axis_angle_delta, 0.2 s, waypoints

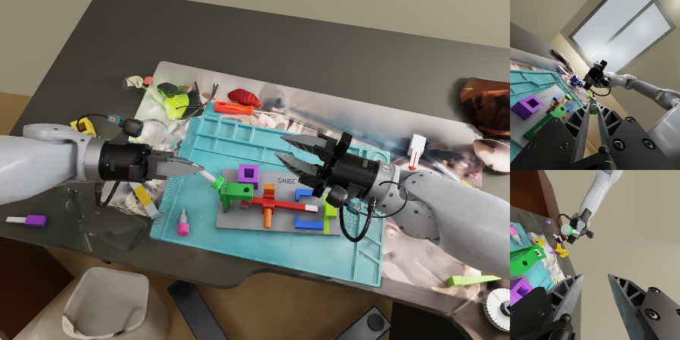R 445 47 210, 22 97 13, 24 -19 95, 37. L 386 187 189, 8 -99 -8, -64 -11 76, 10. Camera 83 40 790, 47 7 -88, 16 -99 0

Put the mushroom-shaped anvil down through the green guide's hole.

right position: 0.0 0.0 0.0; rotation: 0.41 -0.13 0.91 0.1; gripper: 3.8
left position: 1.6 -1.3 0.6; rotation: -0.75 0.49 0.43 3.8; gripper: 0.0
